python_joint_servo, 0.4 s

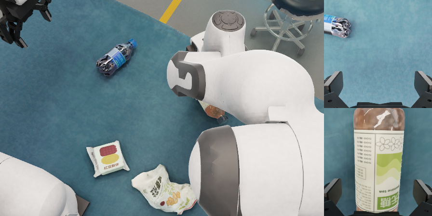R joints 26 23 1 -124 -1 146 -73, 498 8 72, -1 -1 -100, 82 -57 -1, 85. L joints 6 -28 23 -144 5 115 75, 338 433 289, -1 -13 -99, -100 9 0, 85. Camera 30 -77 1008, 35 18 -92, 46 -89 0
right.servo_j([0.453, 0.396, 0.022, -2.169, -0.014, 2.553, -1.266])
right.gripper.move(0.085)
left.servo_j([0.110, -0.483, 0.408, -2.519, 0.088, 2.003, 1.303])
left.gripper.move(0.085)

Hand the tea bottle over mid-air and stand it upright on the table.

right.servo_j([0.447, 0.485, 0.026, -2.172, -0.017, 2.656, -1.257])
